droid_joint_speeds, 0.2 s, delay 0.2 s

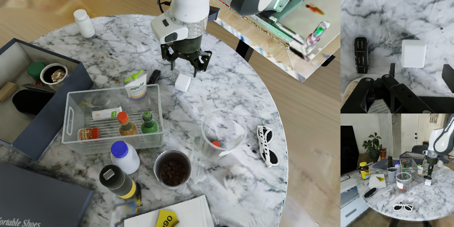R joints 11 16 -4 -149 7 167 -26, 428 49 87, 0 0 -100, -46 89 0, 71. Camera 743 343 630, -30 -34 -89, -75 66 0

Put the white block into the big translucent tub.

[-0.11, 0.41, 0.12, 0.12, 0.06, 0.30, -0.06, 0.20]
